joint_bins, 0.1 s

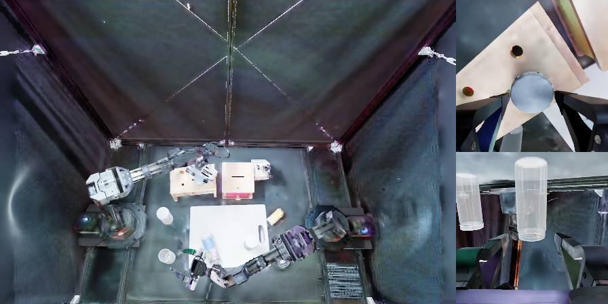R joints 25 46 -15 72 -47 -55, -152 199 112, 33 93 -18, -94 33 1, 63. L joints 28 9 1 0 80 -31, 182 120 165, -1 1 -100, -52 -85 -1, 51. Camera -229 18 1237, 45 -2 -89, 1 -100 2

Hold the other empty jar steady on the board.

128 128 128 128 128 128 255 118 116 141 129 129 109 44
